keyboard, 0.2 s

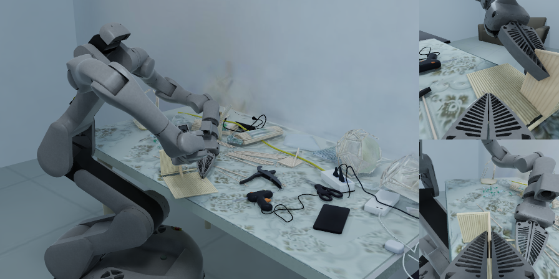R -113 709 1727, -20 49 85, 96 -8 27, 5. L -26 773 1725, -10 49 -86, -99 1 13, 0. Camera 792, 0 34 94, 100 0 0

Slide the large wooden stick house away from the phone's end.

R> a7 w11 x5 L> a7 w12
